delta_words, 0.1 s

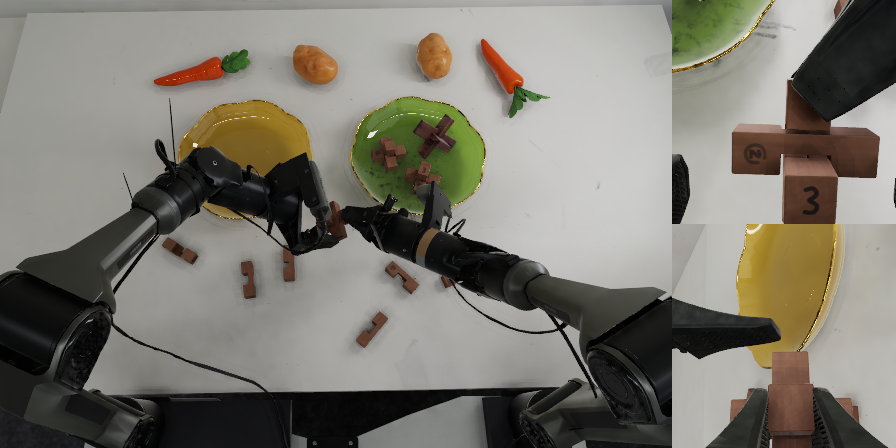R 27 721 296, -75 42 51, 48 87 -1, 18. L -21 725 298, 67 74 6, 24 -15 -96, 86. Camera 850, 0 93 37, 100 0 0

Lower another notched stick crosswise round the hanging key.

R down 1 tipaway 0 close 15 L left 25 up 32 near 5 tipnear 1 ccw 3 close 19
